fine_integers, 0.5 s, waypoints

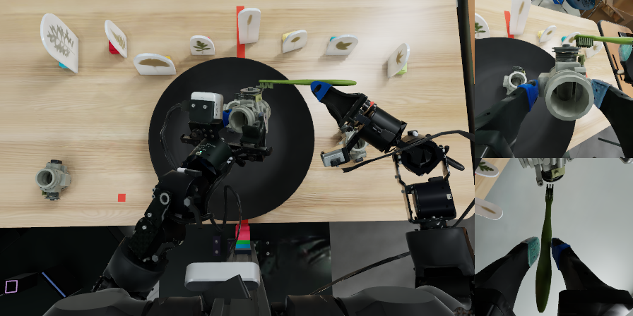R 332 -127 270, 60 80 -2, -31 25 92, 13. L 292 -13 239, 69 -47 -55, -22 -86 46, 59. Camera 146 1 850, 12 1 -99, -2 -100 -1
33170,-12729,27045,2180,18348,15773,1335,29178,-1252,23929,23828,-210,10619,5915

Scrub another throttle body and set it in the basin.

36609,-11166,26161,5385,18656,15754,0,29401,-377,23968,22031,-2666,17399,1829
